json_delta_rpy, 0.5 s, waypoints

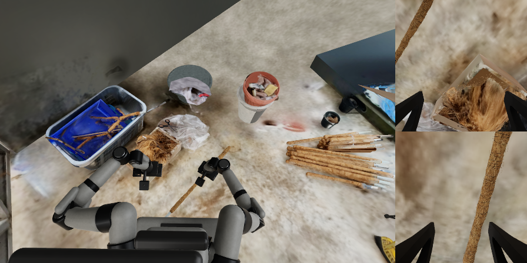R 445 -131 112, 0 -3 -100, 52 85 -3, 58. L 367 172 288, 2 -1 -100, -2 100 -1, 89. Camera -91 -50 1376, 56 -1 -83, 2 -100 3

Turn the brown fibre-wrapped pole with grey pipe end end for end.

{"right": {"position": {"x": 38.1, "y": 23.8, "z": -57.6}, "rotation": {"roll": 1.2, "pitch": -0.1, "yaw": -7.1}, "grip": 0.66}, "left": {"position": {"x": -1.1, "y": -2.0, "z": -0.4}}}
